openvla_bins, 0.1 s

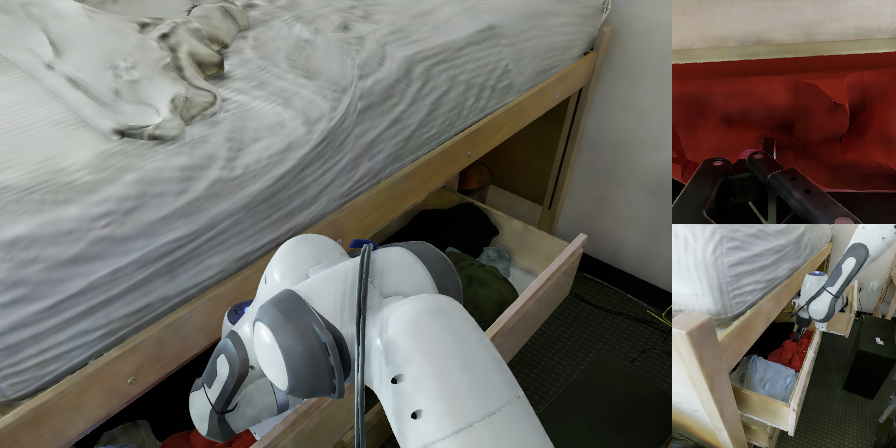R -173 391 1165, -11 73 67, -72 41 -56, 75. Camera 535, 0 -80 -60

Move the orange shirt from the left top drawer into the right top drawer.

128 128 128 127 128 129 98
